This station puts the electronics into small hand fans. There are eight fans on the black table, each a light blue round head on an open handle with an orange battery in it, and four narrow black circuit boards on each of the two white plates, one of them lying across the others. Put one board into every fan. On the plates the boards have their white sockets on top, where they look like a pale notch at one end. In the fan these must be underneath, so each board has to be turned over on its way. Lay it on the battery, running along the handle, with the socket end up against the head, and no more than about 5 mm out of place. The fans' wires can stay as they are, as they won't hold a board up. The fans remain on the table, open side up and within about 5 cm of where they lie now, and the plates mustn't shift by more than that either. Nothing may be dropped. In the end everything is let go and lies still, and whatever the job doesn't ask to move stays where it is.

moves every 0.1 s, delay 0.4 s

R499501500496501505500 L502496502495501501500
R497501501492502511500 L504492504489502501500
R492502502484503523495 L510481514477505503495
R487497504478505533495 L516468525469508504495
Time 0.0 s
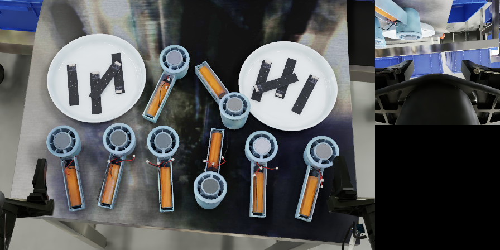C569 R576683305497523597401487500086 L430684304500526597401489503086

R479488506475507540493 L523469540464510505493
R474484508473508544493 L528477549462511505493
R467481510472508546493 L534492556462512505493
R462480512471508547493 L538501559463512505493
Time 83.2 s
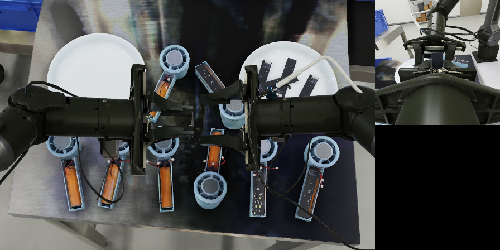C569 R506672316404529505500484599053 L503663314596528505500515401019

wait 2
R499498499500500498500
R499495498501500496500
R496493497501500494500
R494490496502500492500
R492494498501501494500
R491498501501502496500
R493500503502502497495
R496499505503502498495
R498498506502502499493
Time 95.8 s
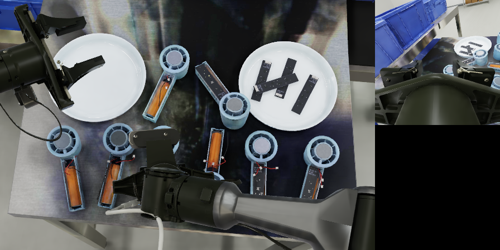C569 R491703302497595532400499491019 L464658346581531550541532415054

R502510503499501498514
R502510503499501498511
R503510503499501498506
R503509503
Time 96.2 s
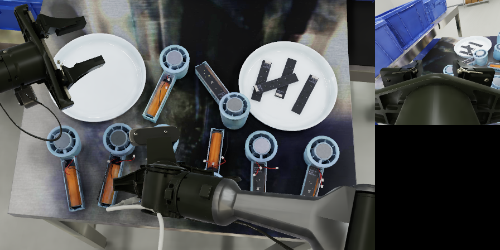C569 R491704303496595532400499491019 L464658346581531550541532415054

R502501500
R501494497498501500500
R501487494
R501480493
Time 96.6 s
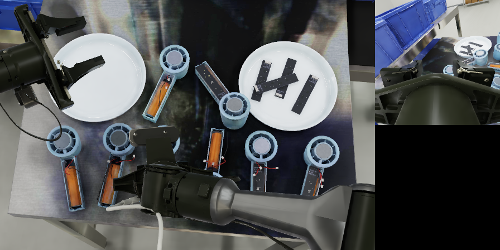C569 R491705303497595532400500491029 L464658346581531550541532415054

R501480493
R501484492
R500491494
R500495496
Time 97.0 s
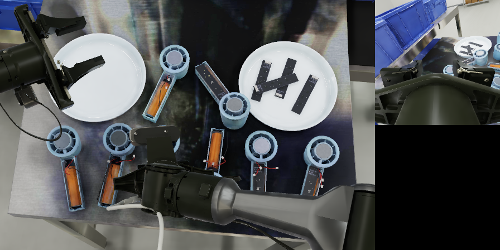C569 R491704303497595532400499491029 L464658346581531550541532415054

R500498497
R499498497
R499498497
R499498497
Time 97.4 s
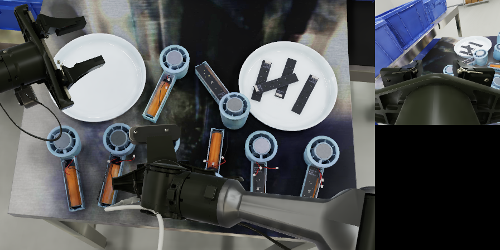C569 R491699302497595532400499492029 L464658346581531550541532415054

R500498497
R500498497
R500499497
R500499498
R500498498
R499498498
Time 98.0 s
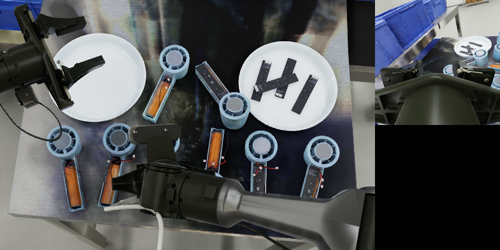C569 R491699302497595532400499492029 L464658346581531550541532415054

R499499498
R499499498
R500499498
R500499498
R500499498
R500499498
R500499498
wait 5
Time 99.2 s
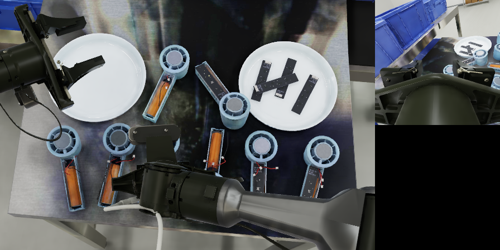C569 R491699302497595531400499492029 L464658346581531550541532415054

R501496504500495499500
R502492508499490498500
R503484516499478497507
R505477522499469496507
R509474529501462496500
R511473533502460496500
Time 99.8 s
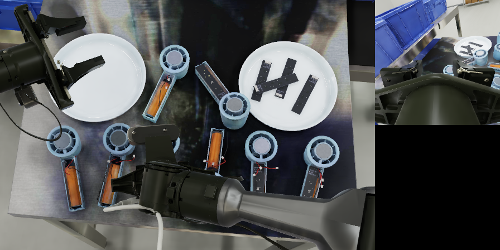C569 R491698301496595530401500489029 L464658346581531550541532415054

R517478540503463496500
R520482546504466497500
R528492554504472496500
R533499559504476496500
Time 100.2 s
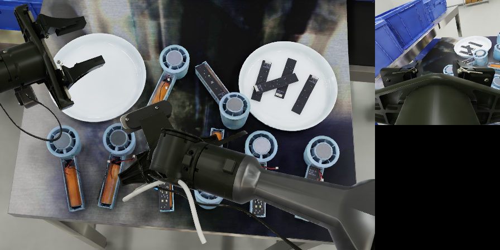C569 R493691308491596527410504456035 L464658346581531550541532415054

R540502562504480496500
R544504562504482496500
R549506559504482495500
R551507555504481495500
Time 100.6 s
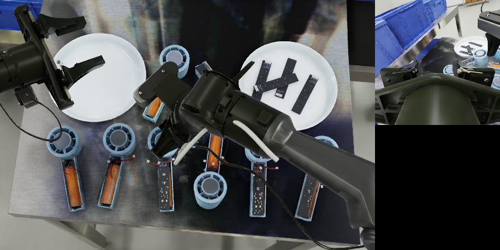C569 R501686324487596525433510427035 L464658346581531550541532415054

R547514543502476495500
R543520534499472495500
R531532518495464497500
R523540507492459498500
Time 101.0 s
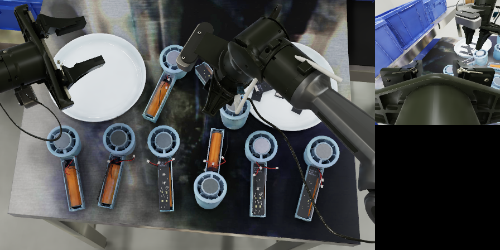C569 R519686343489596526451517415035 L464658346581531550541532415054

R513541497491458501500
R507541491491460503500
R502532490492471504500
R499524491494480505500
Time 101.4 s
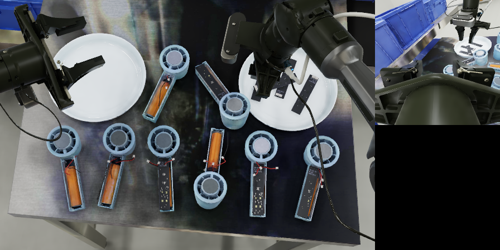C569 R534692353489597520484518403035 L464658346581531550541532415054

R497515493495491504500
R496510493495497504500
R496508494496501504500
R496507494496502504500
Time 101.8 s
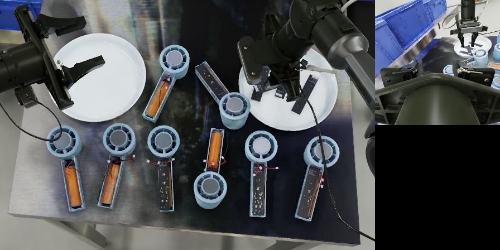C569 R538703352484598507526511404035 L464658346581531550541532415054

R495506494496502503500
R495506494496502503500
R495506494496502503500
R495506495496502503500
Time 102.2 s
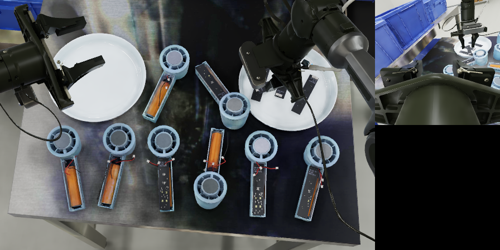C569 R539704351482598505533511406035 L464658346581531550541532415054

R495506494496502503500
R495506494496502503500
R495505495496502503500
R495505495496502503500
R495505495496502503500
R495505495496502503500
R495505495496502504500
R496504496497502503500
R497503497498502502500
R499502497
R499502497
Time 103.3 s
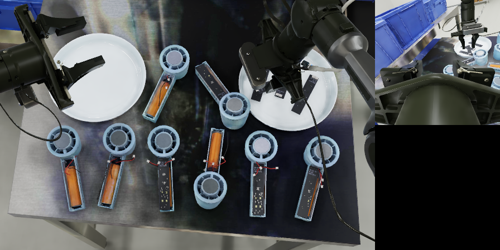C569 R539705351482598504533510406035 L464658346581531550541532415054

R499502497
R499503497
R499503497
R499502497
R499502498
R499502498
R501506499
R502509500498503499500
R503515501497503499500
R503519502496504498500
R503519502496502498500
R503517503497501498500
